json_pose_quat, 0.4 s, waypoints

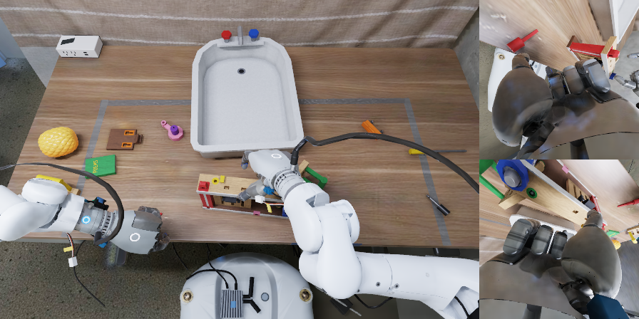R 442 -1 173, 0 26 -97, -99 13 3, 65, tips -58 -125 235, -54 -202 235, -20 -142 134, 1 -143 131, 21 -149 123. L 358 237 63, 52 -7 -85, -17 -99 -2, 45, tips -70 139 220, -69 195 221, -32 149 122, -11 150 120, 9 156 112. Camera 158 9 845, 46 1 -89, -1 -100 -1
{"right": {"position": [0.442, -0.001, 0.173], "rotation": [0.087, -0.653, 0.746, 0.096], "gripper": 0.065, "thumb": [-0.058, -0.125, 0.235], "index": [-0.054, -0.202, 0.235], "middle": [-0.020, -0.142, 0.134], "ring": [0.001, -0.143, 0.131], "little": [0.021, -0.149, 0.123]}, "left": {"position": [0.358, 0.237, 0.063], "rotation": [0.012, 0.958, -0.086, 0.275], "gripper": 0.045, "thumb": [-0.070, 0.139, 0.220], "index": [-0.069, 0.195, 0.221], "middle": [-0.032, 0.149, 0.122], "ring": [-0.011, 0.150, 0.120], "little": [0.009, 0.156, 0.112]}}

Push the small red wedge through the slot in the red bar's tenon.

{"right": {"position": [0.440, -0.002, 0.169], "rotation": [0.083, -0.650, 0.748, 0.102], "gripper": 0.068, "index": [-0.054, -0.202, 0.236]}, "left": {"position": [0.352, 0.259, 0.052], "rotation": [0.012, 0.957, -0.087, 0.277], "gripper": 0.043, "thumb": [-0.070, 0.138, 0.220], "ring": [-0.011, 0.151, 0.120]}}
